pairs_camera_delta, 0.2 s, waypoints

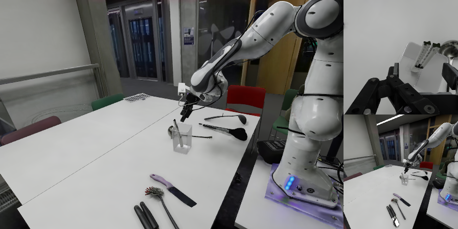R 61 16 961, -41 77 48, 4 -51 86, 67. Camera 657, -5 -91 -41

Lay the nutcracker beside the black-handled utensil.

position x=-16 y=-7 z=+18 rotation rx=+0.6 ry=+2.7 rz=+1.2 grip=-1
